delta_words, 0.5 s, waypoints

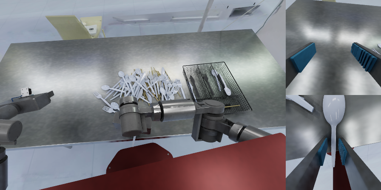R -43 642 173, 0 100 -1, 99 0 -17, 24. L -466 531 311, -16 68 71, 97 -1 23, 74. Base. Head -11 60. Camera 657, -1 86 51, 100 1 0

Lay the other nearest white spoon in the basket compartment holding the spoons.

R down 3 away 2 tipaway 0 close 24 L right 0 tipaway 0 B500500500 E501500
